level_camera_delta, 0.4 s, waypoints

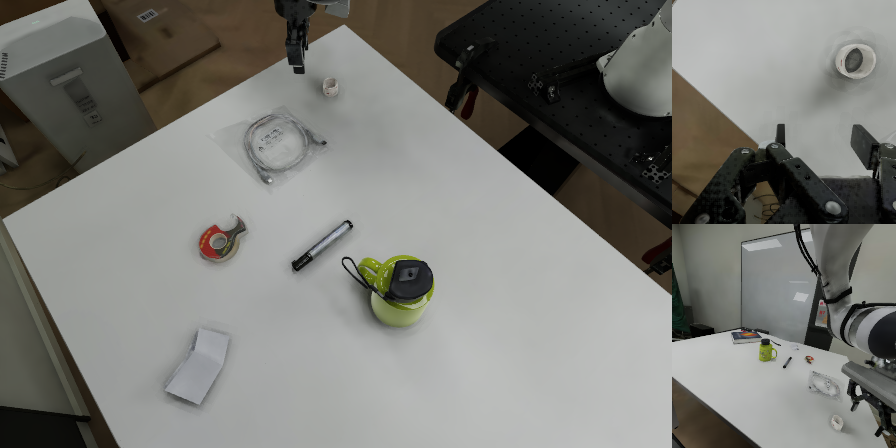R -70 640 698, 1 100 0, -7 0 -100, 62. Camera 691, 0 89 45, 100 0 0

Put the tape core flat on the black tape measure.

R552495463500502500506
